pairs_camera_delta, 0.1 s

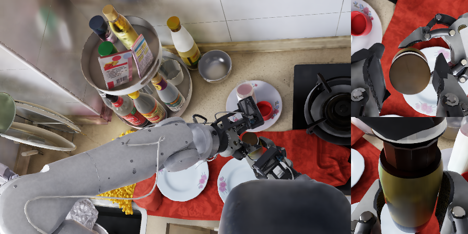R 213 84 1006, -61 -58 54, 71 -70 4, 54. L 193 54 926, 79 -2 62, 35 84 -41, 44. Camera 1131, -28 -33 -90

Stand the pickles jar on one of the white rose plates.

R: position x=-2 y=+3 z=+7 rotation rx=+0.2 ry=-0.3 rz=-0.1 grip=-41 | L: position x=-4 y=-5 z=-11 rotation rx=+0.0 ry=+0.0 rz=-0.1 grip=-44
